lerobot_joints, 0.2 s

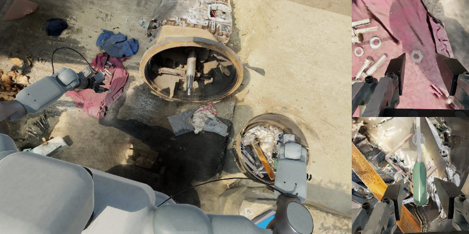R joints -29 22 -41 56 59 -41 -15, 365 -674 131, 8 -20 -98, 13 -97 21, 40. L joints 26 -40 39 -64 -42 28 24, 504 328 90, 29 -25 -92, -64 -77 0, 38. Camera 138 -189 1389, 23 6 -97, 27 -96 0
{"right_j1.pos": -28.8, "right_j2.pos": 22.3, "right_j3.pos": -40.5, "right_j4.pos": 55.8, "right_j5.pos": 59.3, "right_j6.pos": -41.4, "right_j7.pos": -14.8, "right_grip.pos": 40, "left_j1.pos": 25.7, "left_j2.pos": -40.0, "left_j3.pos": 39.5, "left_j4.pos": -63.8, "left_j5.pos": -41.6, "left_j6.pos": 28.2, "left_j7.pos": 23.9, "left_grip.pos": 37}

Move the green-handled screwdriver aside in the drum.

{"right_j1.pos": -25.1, "right_j2.pos": 23.7, "right_j3.pos": -46.3, "right_j4.pos": 53.8, "right_j5.pos": 61.6, "right_j6.pos": -41.5, "right_j7.pos": -13.2, "right_grip.pos": 39, "left_j1.pos": 25.7, "left_j2.pos": -40.0, "left_j3.pos": 39.5, "left_j4.pos": -63.8, "left_j5.pos": -41.6, "left_j6.pos": 28.2, "left_j7.pos": 23.9, "left_grip.pos": 38}
